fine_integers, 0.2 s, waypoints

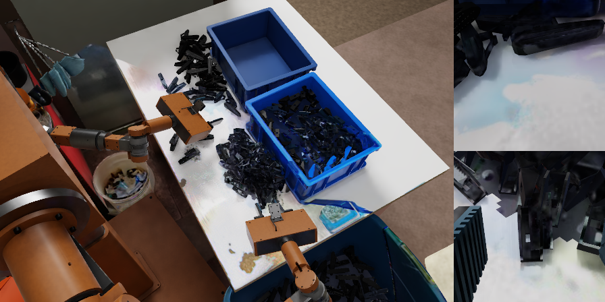R 442 -235 48, 36 74 -56, 90 -44 0, 46. L 516 128 60, 87 8 -48, -1 -99 -17, 88. Camera 113 -465 988, 32 40 -86, 78 -63 0
44159,-23495,4805,-20460,-12769,-10791,4634,51584,12769,6015,-25834,1378,-15108,8800

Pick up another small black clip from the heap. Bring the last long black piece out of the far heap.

44206,-23576,4765,-20354,-12840,-10758,4602,53935,11720,5598,-25991,-571,-15461,8793
